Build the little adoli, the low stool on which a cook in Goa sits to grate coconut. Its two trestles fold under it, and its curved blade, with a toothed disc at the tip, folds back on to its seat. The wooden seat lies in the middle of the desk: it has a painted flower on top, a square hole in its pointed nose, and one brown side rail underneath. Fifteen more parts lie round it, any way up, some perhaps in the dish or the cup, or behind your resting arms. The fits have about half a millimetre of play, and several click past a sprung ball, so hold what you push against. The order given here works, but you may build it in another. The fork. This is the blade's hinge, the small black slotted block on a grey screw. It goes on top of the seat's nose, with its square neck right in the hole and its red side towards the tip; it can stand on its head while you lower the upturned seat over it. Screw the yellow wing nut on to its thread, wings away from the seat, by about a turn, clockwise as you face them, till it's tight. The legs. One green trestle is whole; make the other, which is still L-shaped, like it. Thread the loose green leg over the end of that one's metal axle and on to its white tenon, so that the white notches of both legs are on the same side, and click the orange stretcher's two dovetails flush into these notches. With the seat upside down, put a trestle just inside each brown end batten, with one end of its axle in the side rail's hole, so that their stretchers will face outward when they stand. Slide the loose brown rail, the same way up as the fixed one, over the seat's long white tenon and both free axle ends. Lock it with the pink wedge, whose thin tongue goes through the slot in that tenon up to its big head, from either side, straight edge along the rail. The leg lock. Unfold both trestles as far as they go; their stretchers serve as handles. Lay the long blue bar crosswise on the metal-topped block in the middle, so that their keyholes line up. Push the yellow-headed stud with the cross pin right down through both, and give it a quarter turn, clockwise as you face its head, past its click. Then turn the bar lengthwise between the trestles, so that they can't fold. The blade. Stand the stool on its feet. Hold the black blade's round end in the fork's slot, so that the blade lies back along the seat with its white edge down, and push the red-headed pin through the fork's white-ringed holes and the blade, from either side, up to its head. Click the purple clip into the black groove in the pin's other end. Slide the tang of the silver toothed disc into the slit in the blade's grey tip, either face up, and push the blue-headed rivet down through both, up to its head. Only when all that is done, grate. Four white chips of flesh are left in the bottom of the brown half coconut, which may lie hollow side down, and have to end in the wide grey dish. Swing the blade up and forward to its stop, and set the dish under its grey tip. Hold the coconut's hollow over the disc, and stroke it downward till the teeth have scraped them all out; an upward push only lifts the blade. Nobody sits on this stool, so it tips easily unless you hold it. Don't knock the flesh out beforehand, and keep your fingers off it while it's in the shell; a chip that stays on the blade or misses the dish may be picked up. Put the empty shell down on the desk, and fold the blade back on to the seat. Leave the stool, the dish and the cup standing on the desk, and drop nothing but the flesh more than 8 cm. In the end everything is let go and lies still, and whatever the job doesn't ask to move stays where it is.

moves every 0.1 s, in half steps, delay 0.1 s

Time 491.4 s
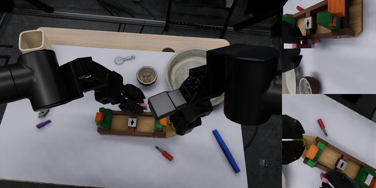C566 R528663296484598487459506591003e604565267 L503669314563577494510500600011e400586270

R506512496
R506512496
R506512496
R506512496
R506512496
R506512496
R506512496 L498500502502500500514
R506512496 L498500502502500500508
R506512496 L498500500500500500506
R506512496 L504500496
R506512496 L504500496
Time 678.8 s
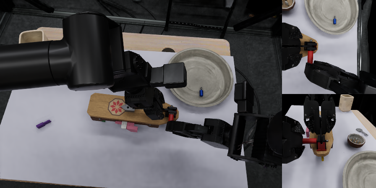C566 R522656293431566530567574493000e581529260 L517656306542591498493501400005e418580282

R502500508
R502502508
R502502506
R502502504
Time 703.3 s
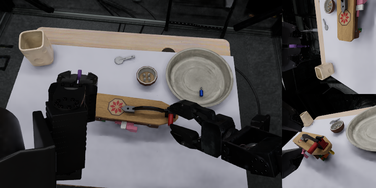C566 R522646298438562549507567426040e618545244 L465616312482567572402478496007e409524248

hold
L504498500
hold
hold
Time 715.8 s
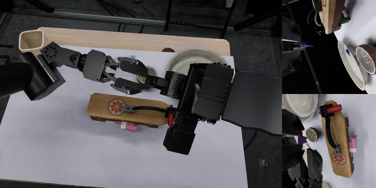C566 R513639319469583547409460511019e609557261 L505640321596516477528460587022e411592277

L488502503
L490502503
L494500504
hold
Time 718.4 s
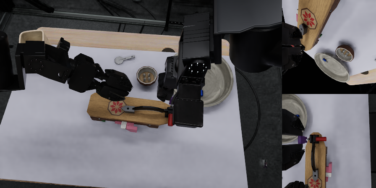C566 R524640308499600502400499510019e596552268 L492647317576564496554439558005e396567266

R502530500 L488500491519502515500
R502518500 L482506493521502517500
R500508500 L480508491523502519500
L486504491517502513500
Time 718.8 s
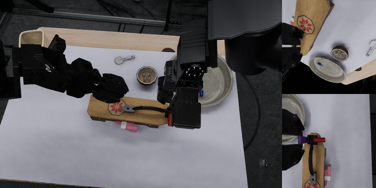C566 R525644308500600501400500510019e595554269 L489648316568573506563438547005e391563260

L488506491515502513500
L484508493517502515500e497476486
L486508491517502515500e499470486
L490506494511500511500
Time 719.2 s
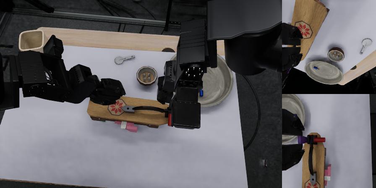C566 R524645308500600501400500510019e595554269 L485649314559579517570439537005e389560256

L494508494508500508500
L492510496508502506500
L492512496506502506500e516468505
L492512496506500506500e522456507
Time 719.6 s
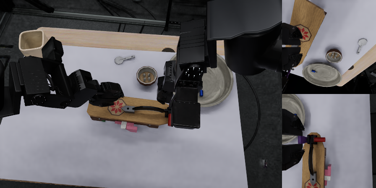C566 R524645308500600501400500510019e595554269 L485650314556580521573440534005e389557255

L490510496506500508500
L492512496
L496512498e523472511
L498512498e529464515
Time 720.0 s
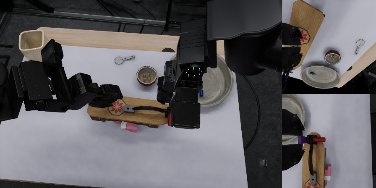C566 R524645308500600501400500510019e595554269 L484652313554581523574441532005e392552256

L494512500
L494512500
L496512500e521480511
L498512500e527474513
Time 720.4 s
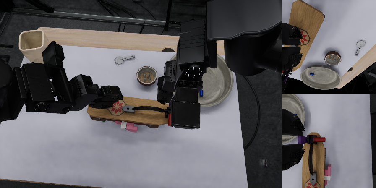C566 R524645308500600501400500510019e595554269 L484654313554581523574441532005e396548258

L494512500
L494512500
L496512500
L496510500e523482511
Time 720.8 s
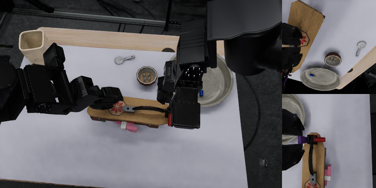C566 R524645308500600501400500510019e595554269 L484655313554581523575441532005e399545259

L498506500e522480509
L494504500
L496504500
hold
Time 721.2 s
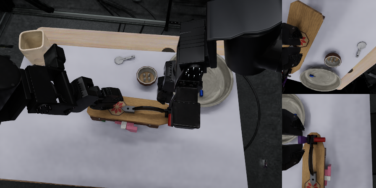C566 R524645308500600501400500510019e595554269 L484656313554581523575442532005e401544261

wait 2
L498506498
L498508498500502502500
L498510500
L498510500e521486511
L500508500e523484511
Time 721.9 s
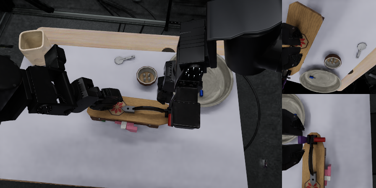C566 R524645308500600501400500510019e595554269 L484657313553581523575442531005e402544261

L496510500
L498508502
L498510500
L498508502e518492509
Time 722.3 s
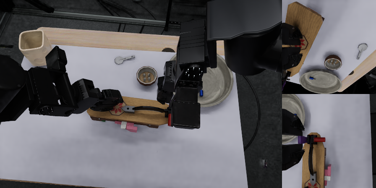C566 R524645308500600501400500510019e595554269 L484659313553581523575442531005e405542263

L498508500e522488509
L494510500
L492512500
L490512499
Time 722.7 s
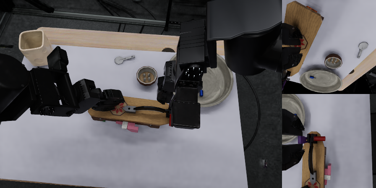C566 R524645308500600501400500510019e595554269 L485659313554581523575441530004e407541264

L490512499
L490512499
L488512499
L488512499
L488512499
L488512499
L488512499
R506500500 L488512499
R510502501500502502490 L488512499
R510502501 L488512499
R504500500 L488512499
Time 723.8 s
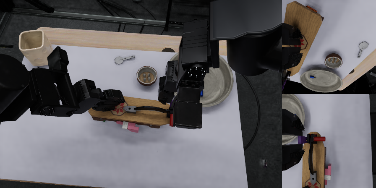C566 R526645308499600500401499510019e596554269 L485659313555581523575441530004e407541264

L488512499
L488512499
L488512499
L488512499
L488512499
L488512499
R502500500 L488512499
R502502502502502498490 L488512499
L488512499
L488512499
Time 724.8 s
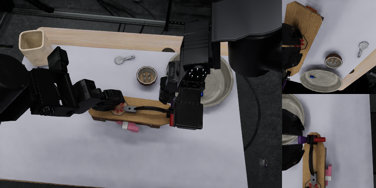C566 R526645308499600501401499511019e596554269 L485659313555581523575441530003e407541264

L488512499
L488512499
L488512499
L488512499
L488512499
L488512499
L488512499
R500502500 L488512499
R500504500 L488512499
R500504500 L488512499
R500504498 L488512499
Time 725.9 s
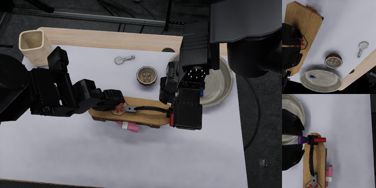C566 R526645309500600502401500511019e596554269 L485659313555581523575441530003e407541264

R498504498 L488512499
R498504498 L488512499
L488512499
L488512499
L488512499
L488512499
L488512499
L488512499
L488512499
R500504500 L488512499
R500508500 L488512499
R500510500 L488512499
R500510498 L488512499
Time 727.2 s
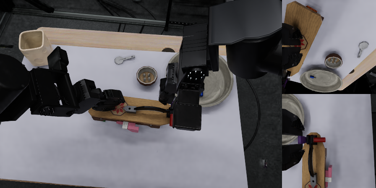C566 R526647309500600502401500511019e596555269 L485659313555581523575441530003e407541264

R500510498 L488512499
R500512500 L488512499
R502508500 L488512499
R502504500 L488512499
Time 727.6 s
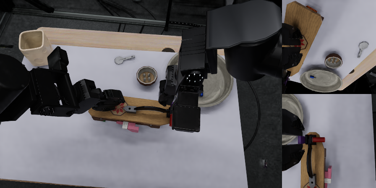C566 R526649308500600502401500511019e596556269 L485659313555581523575441530003e407541264

L488512499
L488512499
L488512499
L488512499
L488512499
L488512499
R500500500498500500514 L488512499
R500500500498500500512 L488512499
R500500500500500500510 L488512499
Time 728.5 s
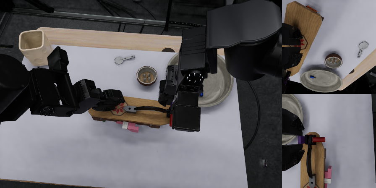C566 R526649309500600501401500511026e596556269 L485659313555581523575441530003e407541264

L488512499
L488512499
L488512499
L488512499
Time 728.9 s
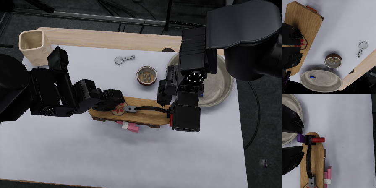C566 R526649308500600501401500511030e595556269 L485659313555581523575441530003e407541264

L488512499
L488512499
L488512499
L488512499
L488512499
L488512499
L488512499
L488512499
L488512499
L488506499
L488500499
L490492499
L496486498e508482492
L500486500e508484494
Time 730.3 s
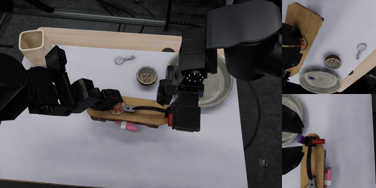C566 R526649308500600501401500511030e596556269 L483658313553582523575442531003e407540263

L500492500
L497476518492486502500
L496460536484472503500
L501452554484468501500
